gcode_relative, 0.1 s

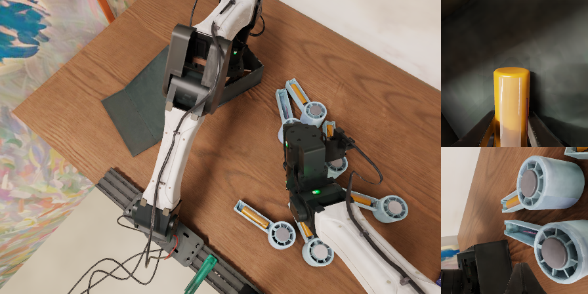R 372 136 106, 77 37 -52, -33 -46 -82, 0. L 411 386 18, -26 6 -96, 73 66 -16, 21. Camera 57 118 704, 26 21 -94, 61 -79 -1

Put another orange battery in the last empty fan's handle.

T2 G91 G1 X0.4 Y0.1 Z1.6 A0.0 B0.0 C0.2 S12.0
